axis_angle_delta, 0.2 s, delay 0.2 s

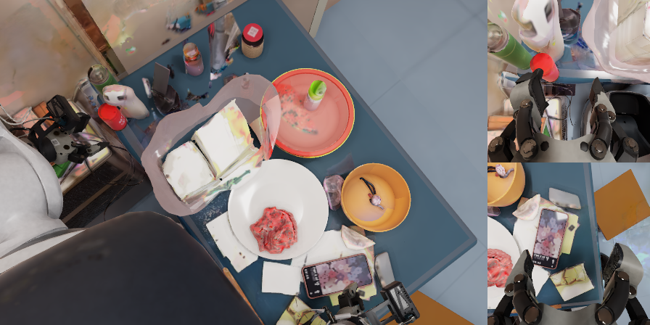R 344 -246 157, 56 -10 -82, -17 -98 0, 102. L 97 424 141, 79 3 -62, 3 -100 -1, 61. Camera 210 3 1032, 13 17 -98, 80 -61 0

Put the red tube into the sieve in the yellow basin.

right position: 0.0 0.0 0.0; gripper: 10.2
left position: -0.7 2.4 -1.7; rotation: -0.06 0.10 0.99 5.2; gripper: 6.2
